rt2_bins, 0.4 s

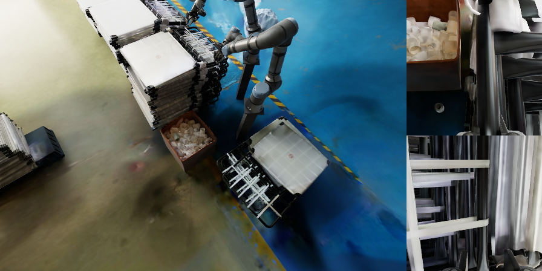R 619 -364 881, 52 24 -82, 63 54 56, 39. L 360 -52 734, 45 34 -82, 63 -78 2, 19. Camera 388 1268 1934, 2 -45 -89, -100 -7 2

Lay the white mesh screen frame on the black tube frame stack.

0 128 128 128 128 128 128 143 116 129 156 128 128 128 139
